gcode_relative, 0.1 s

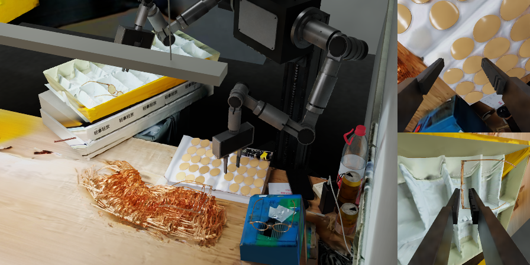R 506 -332 313, 43 3 -90, 90 6 43, 12. L 381 232 105, 0 0 -100, -100 1 0, 53. Camera 1309 1298 1375, -46 -64 -62, -81 59 0

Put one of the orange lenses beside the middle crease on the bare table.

T1 G91 G1 X0.0 Y0.0 Z0.0 A0.0 B0.0 C0.0 S11.0
T2 G91 G1 X-0.2 Y-2.2 Z-10.2 A0.0 B0.0 C0.0 S53.6
